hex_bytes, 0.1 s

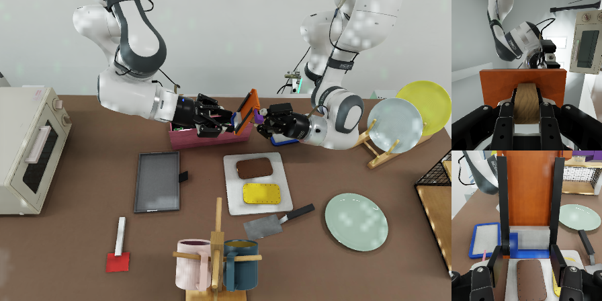R 27 653 580, 92 38 8, 9 -1 -100, 54. L 92 632 583, -92 -38 -10, -37 93 -4, 25. Camera 894, 2 81 59, 100 -3 0

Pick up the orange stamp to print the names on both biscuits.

8137D377581781680B615800800800800800800FF4
